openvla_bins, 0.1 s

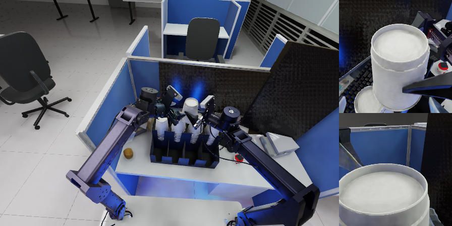R 104 -20 666, -77 -46 44, 63 -56 54, 72. L 41 -17 638, 78 -7 62, 52 62 -58, 80. Camera 869, 3 -68 -74

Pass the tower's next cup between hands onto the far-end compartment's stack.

146 128 129 128 139 139 190 113 138 142 128 119 118 236
